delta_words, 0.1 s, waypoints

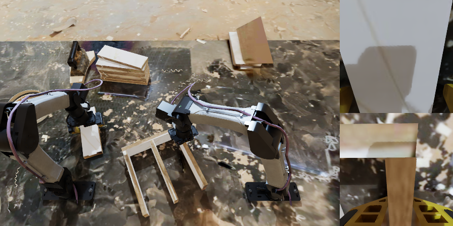R 43 790 343, 2 100 -2, 91 -1 40, 17. L -383 835 433, 1 100 0, 95 -1 30, 93. Camera 859, -1 85 52, 100 1 0

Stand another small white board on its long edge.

R left 2 down 3 away 1 tipaway 0 close 17 L left 2 down 8 near 5 tipnear 1 open 1
